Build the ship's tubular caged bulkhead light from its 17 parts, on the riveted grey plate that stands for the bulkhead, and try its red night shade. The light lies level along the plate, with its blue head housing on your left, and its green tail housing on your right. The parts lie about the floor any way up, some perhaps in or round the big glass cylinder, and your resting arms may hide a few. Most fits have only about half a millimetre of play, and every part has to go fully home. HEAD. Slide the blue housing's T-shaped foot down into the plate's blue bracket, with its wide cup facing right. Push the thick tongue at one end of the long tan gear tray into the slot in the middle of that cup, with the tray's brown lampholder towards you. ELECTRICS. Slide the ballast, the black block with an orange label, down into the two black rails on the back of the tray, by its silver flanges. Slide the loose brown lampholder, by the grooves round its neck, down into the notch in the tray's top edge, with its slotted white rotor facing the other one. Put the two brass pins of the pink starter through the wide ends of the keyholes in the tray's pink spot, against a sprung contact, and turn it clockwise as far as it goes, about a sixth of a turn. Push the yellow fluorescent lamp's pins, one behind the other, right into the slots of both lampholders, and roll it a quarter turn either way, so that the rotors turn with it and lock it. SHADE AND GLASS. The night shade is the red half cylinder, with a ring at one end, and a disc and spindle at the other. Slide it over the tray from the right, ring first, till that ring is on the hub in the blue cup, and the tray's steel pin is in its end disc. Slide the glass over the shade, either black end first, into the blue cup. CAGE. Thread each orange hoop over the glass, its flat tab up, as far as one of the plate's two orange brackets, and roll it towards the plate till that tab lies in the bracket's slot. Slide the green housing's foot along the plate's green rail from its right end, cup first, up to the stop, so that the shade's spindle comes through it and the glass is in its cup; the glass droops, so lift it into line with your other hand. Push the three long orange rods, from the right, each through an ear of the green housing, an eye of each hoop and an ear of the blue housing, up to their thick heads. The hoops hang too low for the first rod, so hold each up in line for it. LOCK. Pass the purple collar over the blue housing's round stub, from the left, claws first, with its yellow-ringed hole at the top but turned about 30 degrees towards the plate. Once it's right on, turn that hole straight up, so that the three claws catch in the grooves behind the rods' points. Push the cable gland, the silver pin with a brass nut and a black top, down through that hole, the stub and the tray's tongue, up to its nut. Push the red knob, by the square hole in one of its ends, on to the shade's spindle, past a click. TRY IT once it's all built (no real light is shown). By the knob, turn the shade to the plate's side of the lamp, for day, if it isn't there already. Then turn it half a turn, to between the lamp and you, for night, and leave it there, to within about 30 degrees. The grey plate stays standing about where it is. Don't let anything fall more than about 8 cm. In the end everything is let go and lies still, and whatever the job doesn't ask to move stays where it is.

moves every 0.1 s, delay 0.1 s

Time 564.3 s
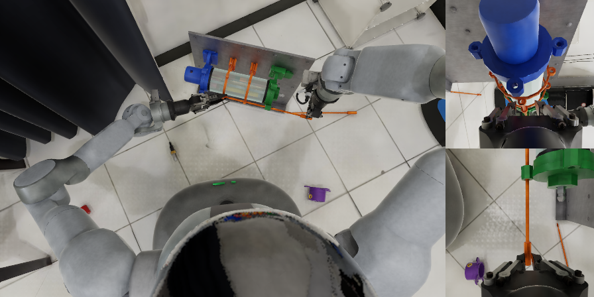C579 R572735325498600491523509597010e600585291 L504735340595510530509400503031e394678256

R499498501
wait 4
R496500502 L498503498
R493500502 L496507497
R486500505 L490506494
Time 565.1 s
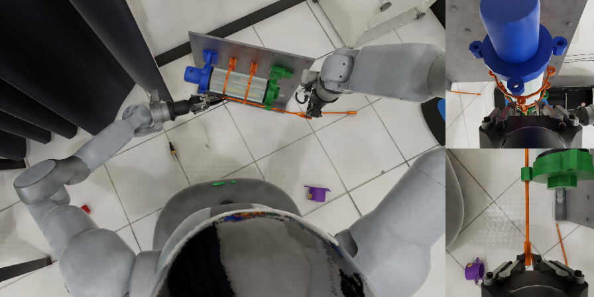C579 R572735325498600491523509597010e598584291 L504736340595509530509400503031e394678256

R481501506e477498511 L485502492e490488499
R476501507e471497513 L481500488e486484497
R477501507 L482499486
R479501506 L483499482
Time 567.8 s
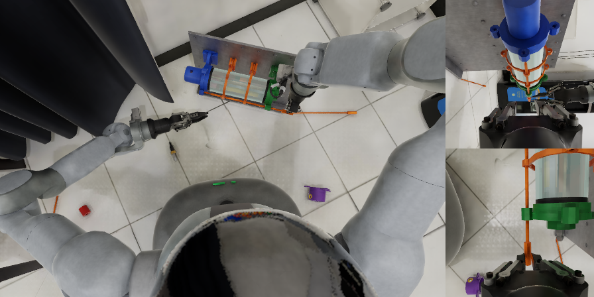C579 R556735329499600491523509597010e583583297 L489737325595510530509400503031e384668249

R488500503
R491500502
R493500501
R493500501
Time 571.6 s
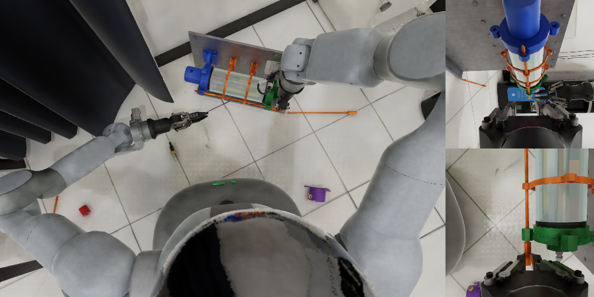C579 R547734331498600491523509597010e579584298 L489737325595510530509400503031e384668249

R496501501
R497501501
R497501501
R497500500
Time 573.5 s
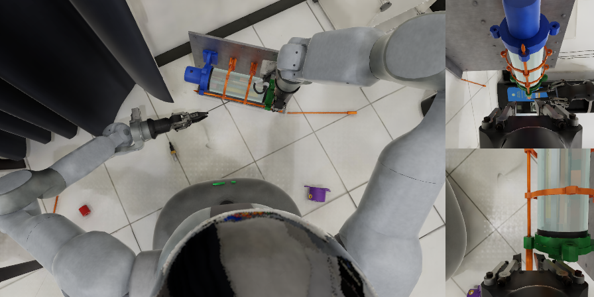C579 R544734331496600491522510597022e578584299 L489737325595510530509400503031e384668249

R505501500
R504501500
R503501500
R502487501
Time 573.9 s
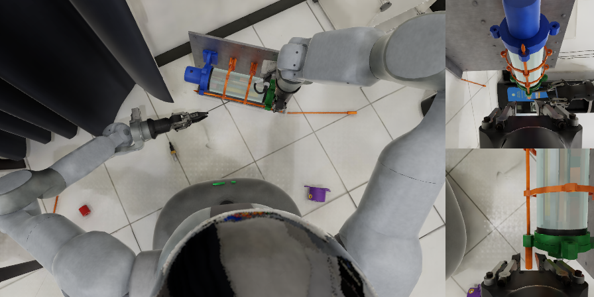C579 R545734331497600491523509597024e578584298 L489737325595510530509400503031e384668249

R502473502
R506464507502499500500
R512463506
R530492507503498500500
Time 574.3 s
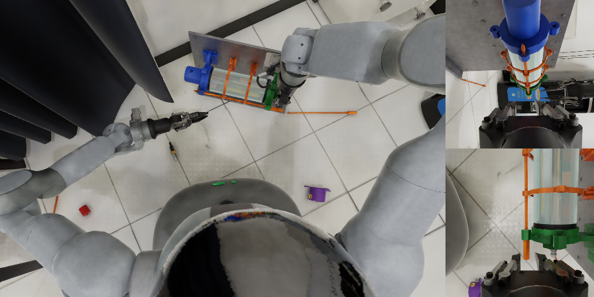C579 R548722332498600492522509597024e580579294 L489737325595510530509400503031e384668249

R545520510504497499500
R553538504503498499500
R551541507504497500500
R551544506503498499491
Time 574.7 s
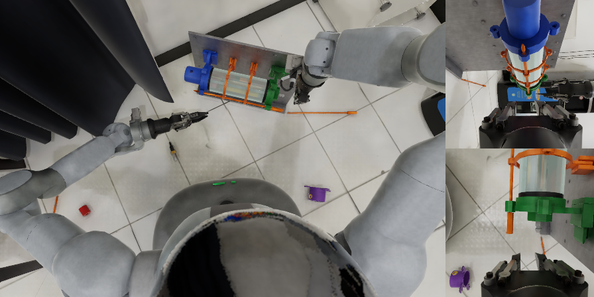C579 R564731337499600498516502599024e587581294 L489737325595510530509400503031e384668249

R550545507503498499491
R549545507504497499494e530538506
R550545507504498499500e532540504
R547546507504499501500
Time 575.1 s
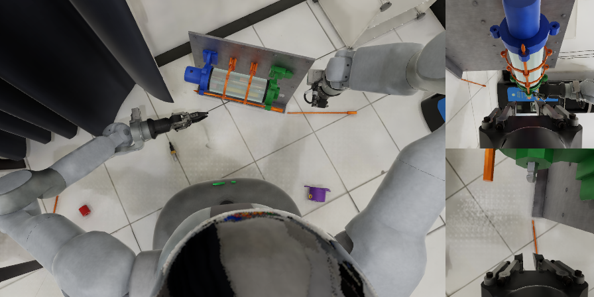C579 R584750340500600503510497599016e595595299 L489737325595510530509400503031e384668249

R548546509504498500500
R550547508504498499500
R549547509504498499500
R550546509504497499500e520549496
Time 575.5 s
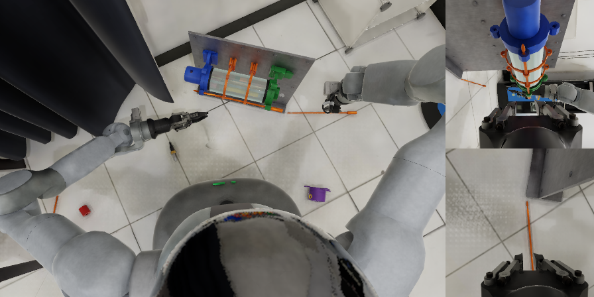C579 R602770344499600509506491599016e603613301 L489737325595510530509400503031e384668249

R550546509505497498500e519551493
R544541511505499499500
R538537510504498500500
R530528511504498500500
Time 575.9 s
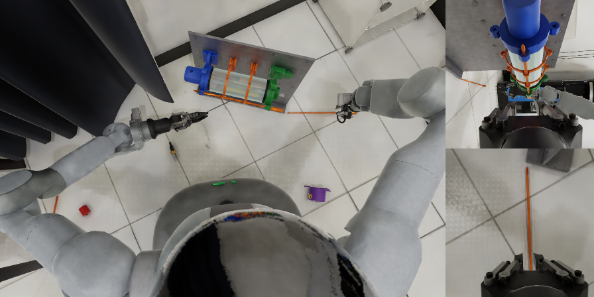C579 R622791347499599514501486599016e608634300 L489737325595510530509400503031e384668249

R525521508503499499500
R512509508
R504502505
R498499504
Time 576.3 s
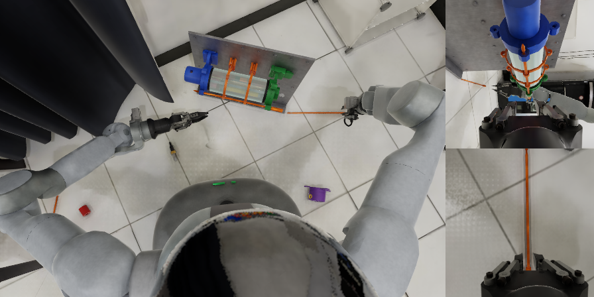C579 R628796348500599516500484599016e609643298 L489737325595510530509400503031e384668249

R498500502
R498500501
R498500501
R498499501
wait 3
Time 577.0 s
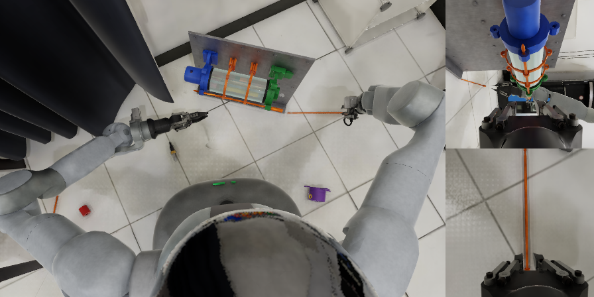C579 R628796349500599517500483599016e609644298 L489737325595510530509400503031e384668249

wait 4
R499513503
R498526506
R497531505
R498527508
R500521508
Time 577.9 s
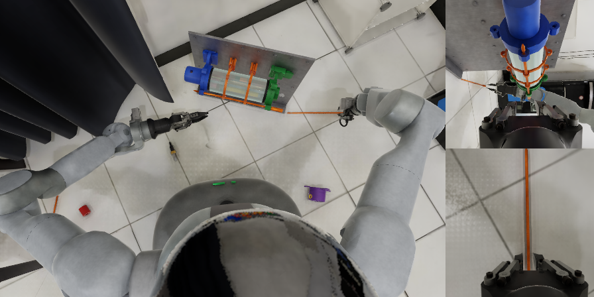C579 R627805350500599517500483599016e606654297 L489737325595510530509400503031e384668249

R500517506
R500513506
R499511504
R498508503
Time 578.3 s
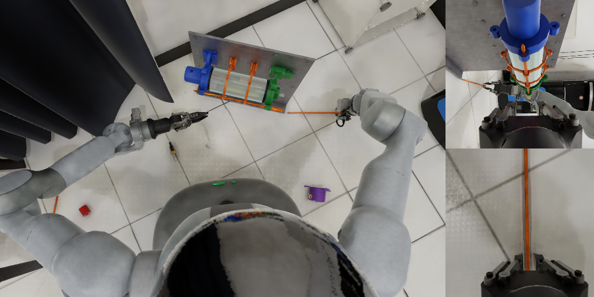C579 R628812352500599517500483599016e603663295 L489737325595510530509400503031e384668249

R498507502
R499506501
R499505501
R499503500499500500483
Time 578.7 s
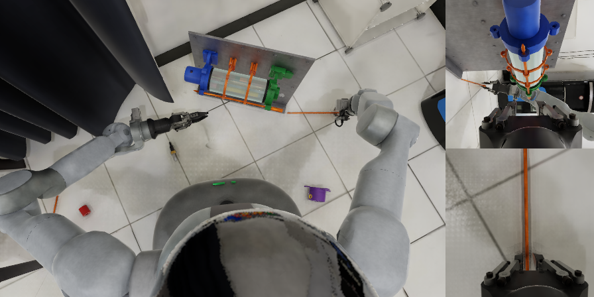C579 R628814353500599517500483599016e602667294 L489737325595510530509400503031e384668249

R498502500499500500483
R498502500500500500491
R498502499500500500495
R499502499500500500495
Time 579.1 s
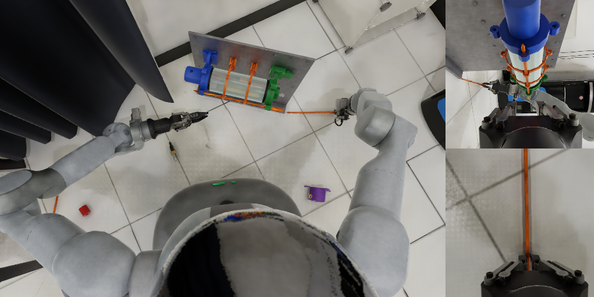C579 R627815353500599517500483599006e601668294 L489737325595510530509400503031e384668249

R499502499500500500495
R499501499
R499501498
R499501498
R499501498
R499501498
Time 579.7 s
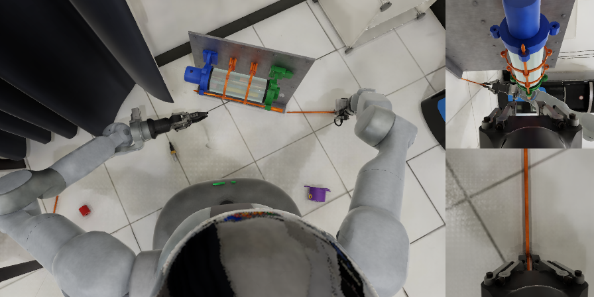C579 R627815353500599517500483599006e601667294 L489737325595510530509400503031e384668249

R499501498
R499501498
R499501498
R499501498
R499489498
R499476498
R502455497498502500495
R502444489495503501495
R498438483492503502495
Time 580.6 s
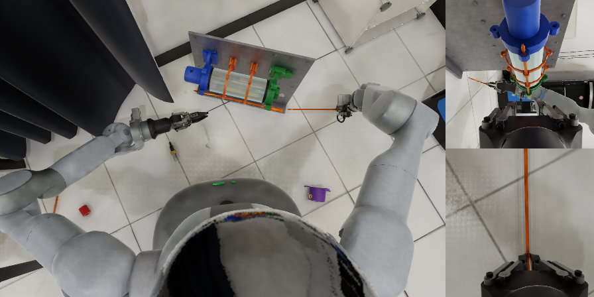C579 R626802353500599515501485599006e605652298 L489737325595510530509400503031e384668249

R497437477490504502495e526435491
R494435477489505502495e525439485
R489435480489507503495
R487435481489506503495
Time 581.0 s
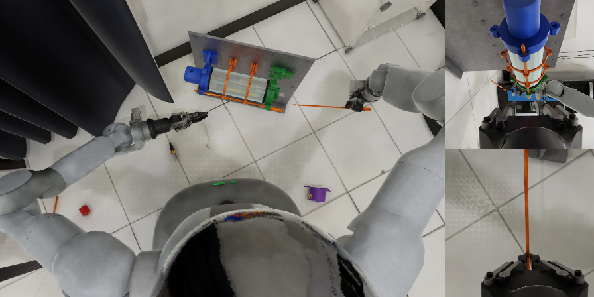C579 R624775346499600500507500600006e613626296 L489737325595510530509400503031e384668249

R489435480489505502495
R488436479488505502495
R486436480488506502495e509465480
R483439483489505502495e507470481
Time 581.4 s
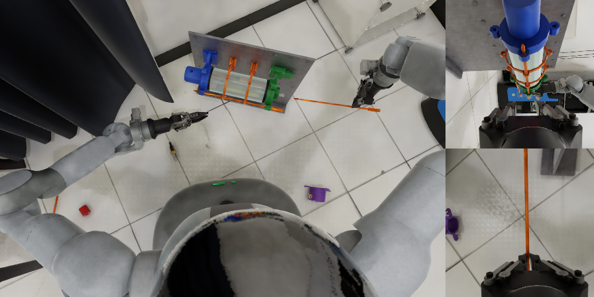C579 R619748337496598482515518597006e615607291 L489737325595510530509400503031e384668249

R477442488490505503495
R471451492491505502495
R467459497493503501495
R467478502497501501495
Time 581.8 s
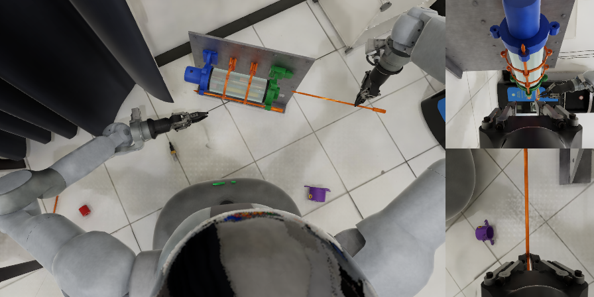C579 R609726332492594468522533592006e614596287 L489737325595510530509400503031e384668249

R470493508
R483499504
R494500502
hold
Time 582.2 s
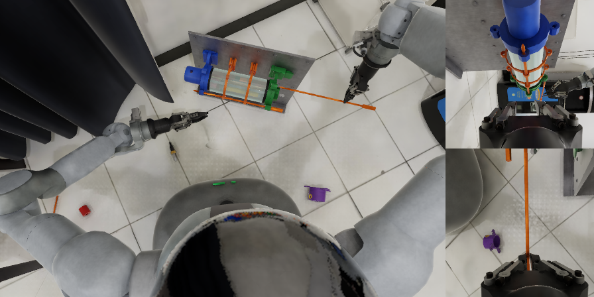C579 R599722333491594467522535591006e611593289 L489737325595510530509400503031e384668249

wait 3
R499501501
R499503500
R497502500
R495501501
R495500501
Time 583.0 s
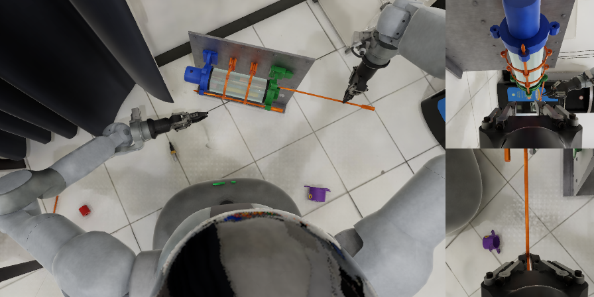C579 R599723334491594467522535591006e610593289 L489737325595510530509400503031e384668249

R497500501
R497500500
R497501500
R496501500
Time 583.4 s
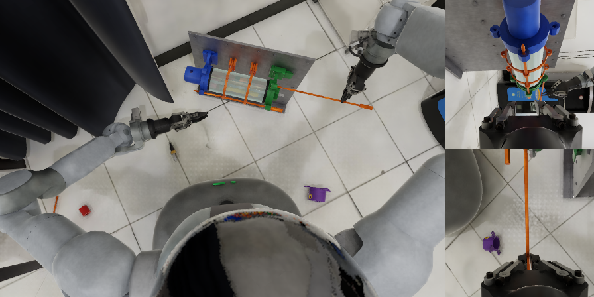C579 R597723334491594467522535591006e610593290 L489737325595510530509400503031e384668249

R496500501
R495500501
R494500502
R495500501e494499504
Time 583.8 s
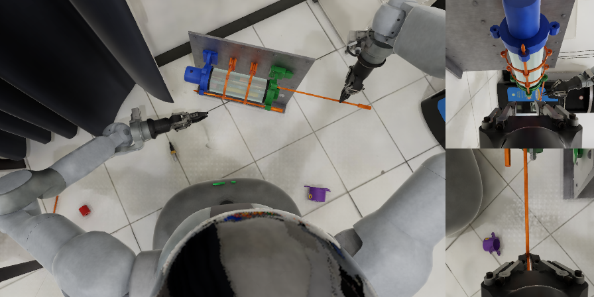C579 R596723334491594466522535591005e609593290 L489737325595510530509400503031e384668249

R498500501
hold
hold
hold
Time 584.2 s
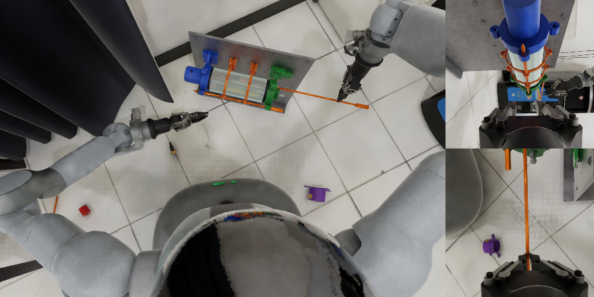C579 R595723334491594467522535591005e608593291 L489737325595510530509400503031e384668249

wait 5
R496499501
R491499502
R484499504
R478500506
R471501508
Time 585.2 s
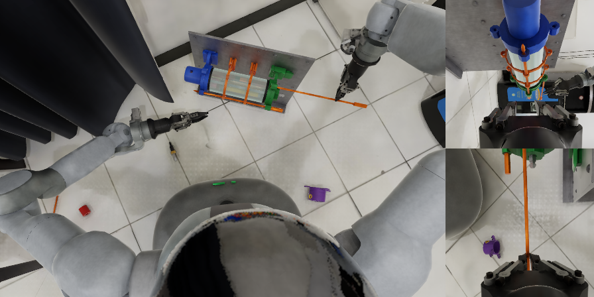C579 R592722335491594467523534591005e606593292 L489737325595510530509400503031e384668249

R468501508
R472500507
R478500505
R486501503
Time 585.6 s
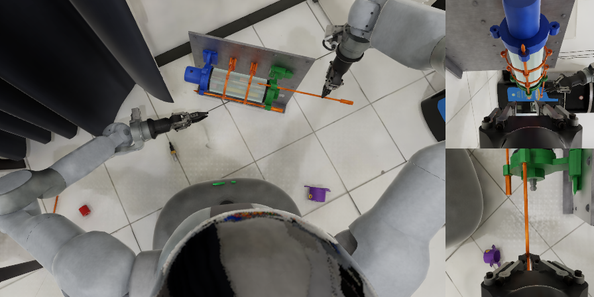C579 R580722338491594467522535591005e601593295 L489737325595510530509400503031e384668249

R490501502
R493501501
R494501501
R495501501
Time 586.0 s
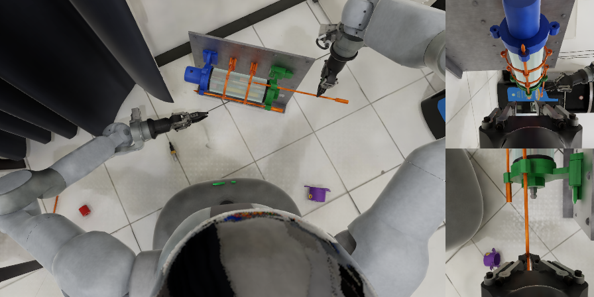C579 R578722339491594467522534591005e599593296 L489737325595510530509400503031e384668249

R495501501
R495501501
R495501501
R493501501
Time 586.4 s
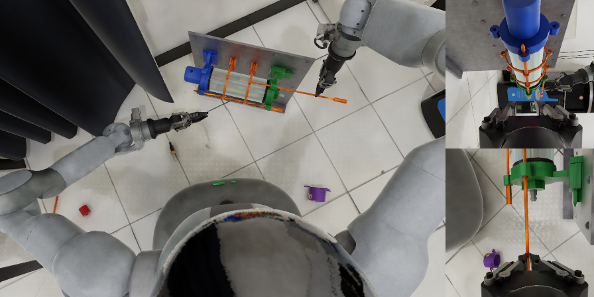C579 R577722339491594467522535591005e599593296 L489737325595510530509400503031e384668249

R492501502e491499504
R494501501e492499504
hold
hold
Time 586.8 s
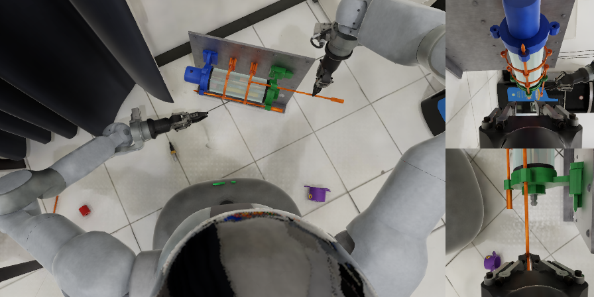C579 R575722339491594466522535591005e597593297 L489737325595510530509400503031e384668249

hold
R495500501500501500495
R491500502
R484500504
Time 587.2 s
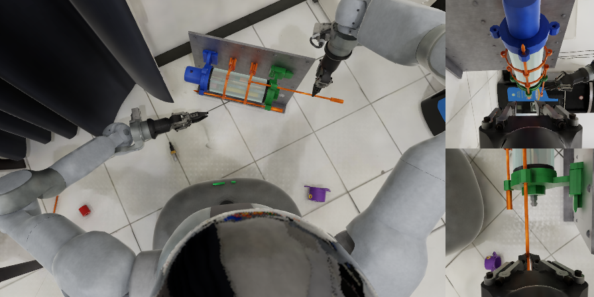C579 R574722339491594466523535591005e596593297 L489737325595510530509400503031e384668249

R479501506
R473500508
R469500508
R474500507
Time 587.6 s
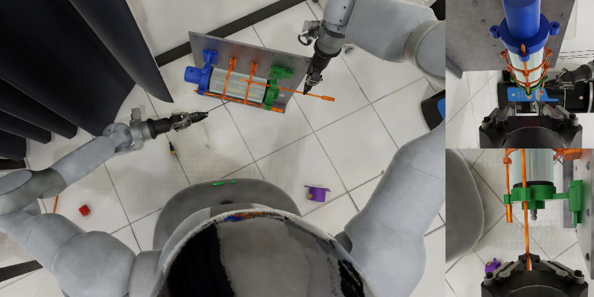C579 R564722341491594467523535591006e592593300 L489737325595510530509400503031e384668249

R483500505
R490500503
R492500502e490498503
R493500502e490497503
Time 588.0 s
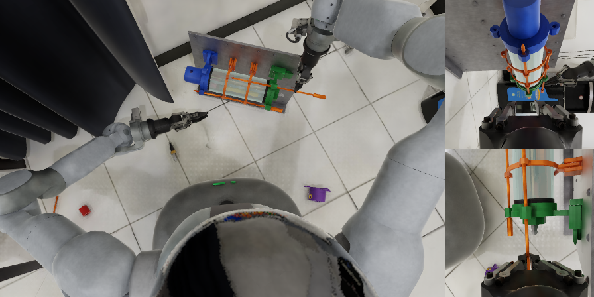C579 R560723342491594466523535591006e588594301 L489737325595510530509400503031e384668249

R497500501
R497500501
R497500501
R496500501
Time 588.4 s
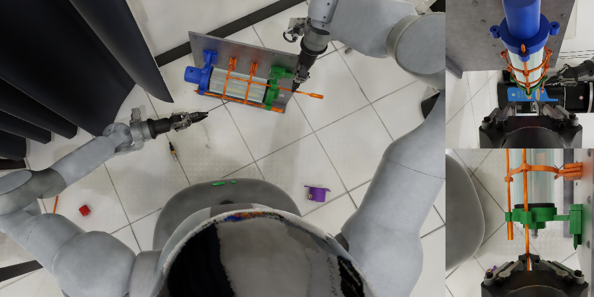C579 R558722343491594467523535591006e586593302 L489737325595510530509400503031e384668249

R495500502
R494500502
R493500502
R495500502
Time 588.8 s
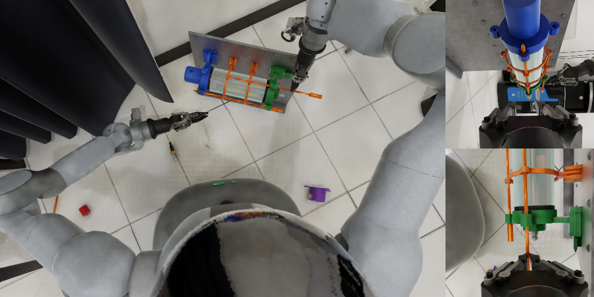C579 R557722343491594466523535591006e585594302 L489737325595510530509400503031e384668249

R497501501
R498500501
R498500501
R498500501
R498500501
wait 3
R497500501
R495500502
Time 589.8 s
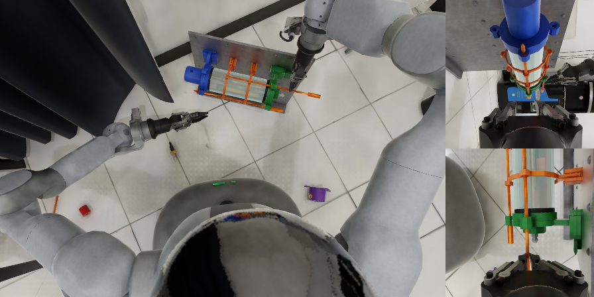C579 R556722343491594466523535591006e584594302 L489737325595510530509400503031e384668249

R492500503
R491500503
R491500503
R491500503
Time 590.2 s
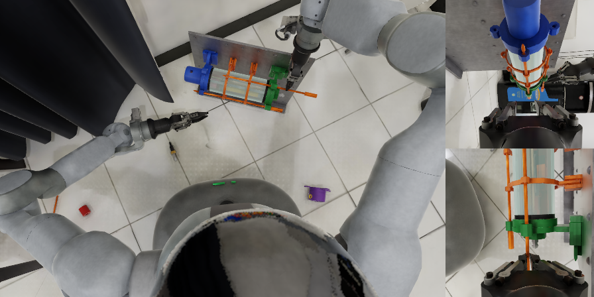C579 R553722344490594466523535591006e583594303 L489737325595510530509400503031e384668249

R493500503
R495500502
R497500501500500500519
R499500501500500500519
